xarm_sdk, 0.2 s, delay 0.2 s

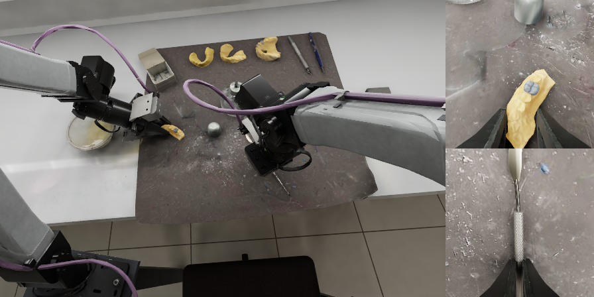R 283 -32 14, 9 8 -99, 62 -79 0, 5. L 343 225 13, 12 -75 -66, -99 -15 -1, 23. Camera 53 -2 566, 41 12 -90, 15 -99 -7
right.set_servo_cartesian([282.8, -31.9, 13.6, -179.8, -6.9, 38.2])
right.set_gripper_position(46)
left.set_servo_cartesian([343.2, 225.2, 13.3, -179.4, -49.0, -82.0])
left.set_gripper_position(219)

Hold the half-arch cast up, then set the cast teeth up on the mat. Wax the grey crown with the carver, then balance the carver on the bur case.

right.set_servo_cartesian([284.4, -33.2, 52.1, -179.6, -7.4, 36.7])
right.set_gripper_position(0)
left.set_servo_cartesian([342.4, 226.8, 23.6, -179.3, -48.0, -82.0])
left.set_gripper_position(0)
